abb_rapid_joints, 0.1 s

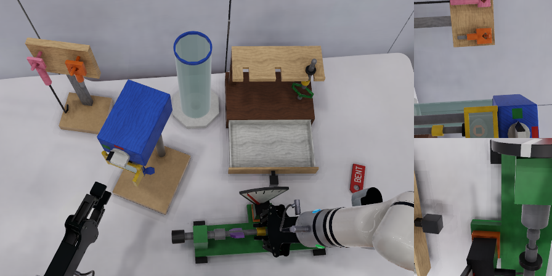R joints 20 96 59 102 53 -65 -47, 292 -84 74, 19 45 -87, -98 3 -20, 16. L joints -5 -74 -8 -98 108 67 -57, 333 178 256, 89 -46 0, 0 0 100, 29. Camera 133 33 914, 39 -4 -92, -9 -100 0
T_ROB_R: MoveAbsJ [19.9,95.8,59.2,102.1,52.8,-65.0,-46.5], vmax, fine, tool0;
T_ROB_R: g_MoveTo 15.6;
T_ROB_L: MoveAbsJ [-4.8,-74.0,-7.9,-98.3,108.0,67.3,-56.6], vmax, fine, tool0;
T_ROB_L: g_MoveTo 28.9;

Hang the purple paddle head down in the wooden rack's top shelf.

T_ROB_R: MoveAbsJ [23.4,96.9,58.1,104.4,48.7,-69.8,-40.7], vmax, fine, tool0;
T_ROB_R: g_MoveTo 0.3;
T_ROB_L: g_MoveTo 29.6;
